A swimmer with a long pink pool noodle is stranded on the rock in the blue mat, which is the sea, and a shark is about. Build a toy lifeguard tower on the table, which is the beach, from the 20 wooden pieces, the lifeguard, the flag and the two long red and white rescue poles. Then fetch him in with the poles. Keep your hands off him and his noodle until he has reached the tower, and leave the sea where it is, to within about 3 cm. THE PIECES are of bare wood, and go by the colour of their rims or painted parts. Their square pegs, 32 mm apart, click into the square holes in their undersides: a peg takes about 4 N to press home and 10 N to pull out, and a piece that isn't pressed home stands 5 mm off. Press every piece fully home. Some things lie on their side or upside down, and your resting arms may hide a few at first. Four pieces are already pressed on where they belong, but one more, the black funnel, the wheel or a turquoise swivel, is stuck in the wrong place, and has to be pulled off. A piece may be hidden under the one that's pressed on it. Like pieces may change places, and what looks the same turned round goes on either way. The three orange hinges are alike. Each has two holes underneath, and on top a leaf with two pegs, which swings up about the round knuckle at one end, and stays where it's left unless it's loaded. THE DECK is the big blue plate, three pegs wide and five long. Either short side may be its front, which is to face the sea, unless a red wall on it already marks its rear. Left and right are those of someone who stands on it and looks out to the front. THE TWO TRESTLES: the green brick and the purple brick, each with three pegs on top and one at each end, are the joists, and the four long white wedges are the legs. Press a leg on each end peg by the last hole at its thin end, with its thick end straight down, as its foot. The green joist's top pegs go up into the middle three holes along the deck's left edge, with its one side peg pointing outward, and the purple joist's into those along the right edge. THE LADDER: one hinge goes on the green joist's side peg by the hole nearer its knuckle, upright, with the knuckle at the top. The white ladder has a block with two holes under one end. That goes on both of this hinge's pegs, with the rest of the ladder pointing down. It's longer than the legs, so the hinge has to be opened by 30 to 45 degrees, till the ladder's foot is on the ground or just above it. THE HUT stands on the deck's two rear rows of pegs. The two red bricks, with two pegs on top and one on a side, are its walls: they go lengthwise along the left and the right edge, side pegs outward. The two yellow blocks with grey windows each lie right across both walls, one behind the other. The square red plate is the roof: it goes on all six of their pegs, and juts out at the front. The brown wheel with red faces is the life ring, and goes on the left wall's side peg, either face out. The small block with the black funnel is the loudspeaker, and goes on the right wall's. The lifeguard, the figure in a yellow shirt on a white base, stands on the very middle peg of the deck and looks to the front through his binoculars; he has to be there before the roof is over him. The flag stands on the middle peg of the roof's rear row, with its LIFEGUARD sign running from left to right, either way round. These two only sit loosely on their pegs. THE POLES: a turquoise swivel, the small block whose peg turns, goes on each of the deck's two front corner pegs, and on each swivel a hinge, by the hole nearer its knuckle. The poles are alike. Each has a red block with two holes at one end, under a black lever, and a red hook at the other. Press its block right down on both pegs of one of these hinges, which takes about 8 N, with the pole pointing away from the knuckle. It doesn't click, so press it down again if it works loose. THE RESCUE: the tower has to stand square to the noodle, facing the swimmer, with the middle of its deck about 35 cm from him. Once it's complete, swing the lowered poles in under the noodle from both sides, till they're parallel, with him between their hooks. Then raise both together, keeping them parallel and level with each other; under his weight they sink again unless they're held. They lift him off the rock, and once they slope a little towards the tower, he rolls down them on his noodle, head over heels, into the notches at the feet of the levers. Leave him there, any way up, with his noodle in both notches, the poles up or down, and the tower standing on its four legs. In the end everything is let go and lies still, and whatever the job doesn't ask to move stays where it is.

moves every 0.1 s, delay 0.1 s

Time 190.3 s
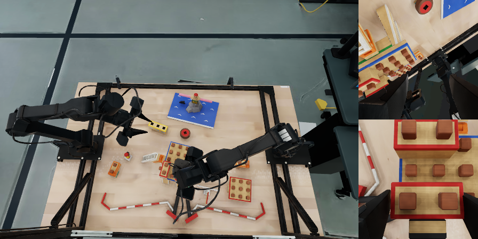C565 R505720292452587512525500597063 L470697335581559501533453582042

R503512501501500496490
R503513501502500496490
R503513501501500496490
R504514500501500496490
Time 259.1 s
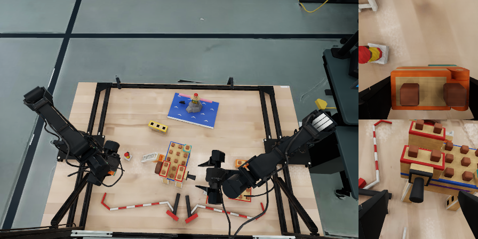C565 R522714290422560517511486598069 L428740304519598491470497405063

R505503503504494494500 L504486501502501502490
R503502502503496496500 L504490501
R503503501503496496500 L505490501502501502490
R504503502503495496500 L506488501502502503490
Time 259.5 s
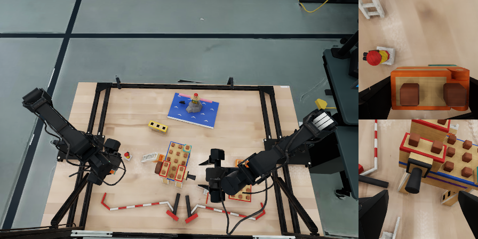C565 R523715291426565515503481598069 L430735304516598493469498405063

R505504502503494495500 L507486502503502503490
R505504503503494495500 L507487502503502503490
R504504503503495495500 L506489502502502503490
R504504502503494495511 L507490503502502503490
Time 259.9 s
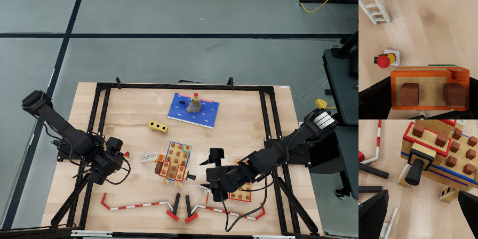C565 R525716292429569512494477597069 L433730304512599496467500406063

R505504502502494495511 L508490503502502503490
R505503502502493495507 L510488503503502504490
R506503502503493494500 L510488503503502504490
R505503502502495495500 L507491502502502503490
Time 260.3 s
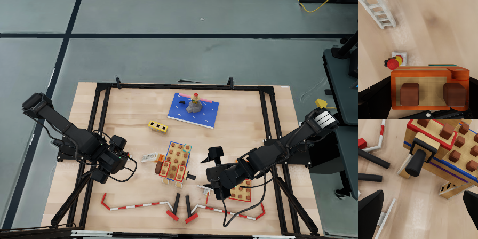C565 R527718293433574508484475596079 L436726305507600499464501407063

R504503502502495496500 L508492502501501503490
R505504502502494496500 L510491502501501504490
R506503502502493495500 L511490503501502504490
R506503502502493495500 L511490503501502503490
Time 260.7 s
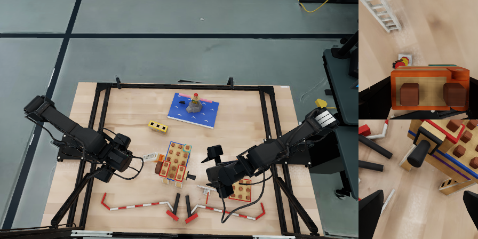C565 R530719294438578505473473593079 L441722306501600501462501407063

R504502502502495496500 L510492503501501503490
R505502502501495496500 L510493503
R506502502501494495500 L511493503500501502490
R507503501501493495500 L512491503
